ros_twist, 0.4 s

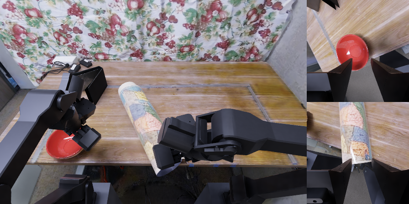R 110 -60 182, 45 20 -87, 33 -94 -5, 39. L 184 288 168, 32 24 -91, -48 -79 -38, 36. Camera -142 15 651, 69 1 -72, 0 -100 -1

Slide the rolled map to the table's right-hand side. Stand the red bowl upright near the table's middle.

right_twist: {linear: {x: -0.123, y: 0.111, z: -0.133}, angular: {x: -0.02, y: 0.16, z: 0.20}}
right_gripper: {position: 0.034}
left_twist: {linear: {x: -0.043, y: 0.019, z: -0.120}, angular: {x: 0.18, y: 0.18, z: -0.13}}
left_gripper: {position: 0.040}
